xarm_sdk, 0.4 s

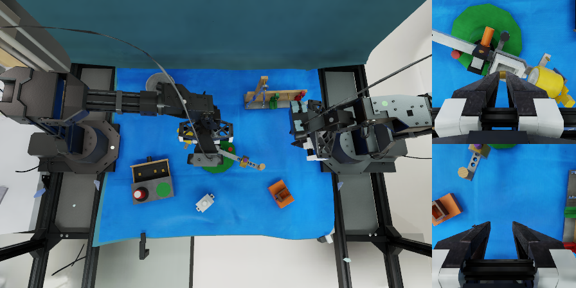R -13 -211 202, -1 34 -94, 100 5 0, 28. L -11 41 133, -17 2 -99, 0 100 2, 8. Camera -167 21 772, 23 -2 -97, 0 -100 2
right.set_servo_cartesian([-13.1, -211.5, 202.3, 179.9, -20.1, 92.7])
right.set_gripper_position(374)
left.set_servo_cartesian([-10.8, 41.3, 133.3, 178.8, -9.7, 179.9])
left.set_gripper_position(103)

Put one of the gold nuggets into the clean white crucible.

right.set_servo_cartesian([-13.2, -211.4, 202.5, 179.9, -20.0, 92.8])
right.set_gripper_position(375)
left.set_servo_cartesian([-10.5, 40.5, 132.6, 179.4, -9.6, 179.9])
left.set_gripper_position(0)
